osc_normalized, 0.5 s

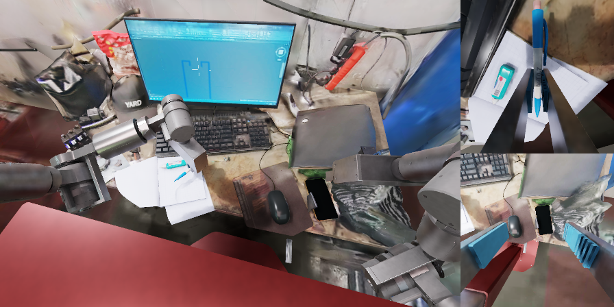R 332 -201 259, 34 8 -94, 21 -98 0, 74. L 365 224 52, -1 -1 -100, -54 -84 1, 9. Base. Head 15 60. Camera 55 20 724, 50 11 -86, 24 -97 1

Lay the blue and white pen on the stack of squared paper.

[0.000, 0.000, 0.000, 0.000, 0.000, 0.000, -1.00, -0.150, 0.275, -0.016, 0.020, -0.006, -0.014, 1.00, 0.000, 0.000, 0.002, 0.000, 0.000]
